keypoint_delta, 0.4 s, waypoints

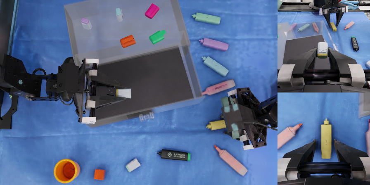R 218 767 94, -44 90 -9, -20 0 98, 38. L -64 658 158, 96 27 -1, -1 0 -100, 22. Camera 782, -3 97 24, 100 3 0

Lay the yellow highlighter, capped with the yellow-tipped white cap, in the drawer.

R502500501490500537505500462 L500500501501499521500500478
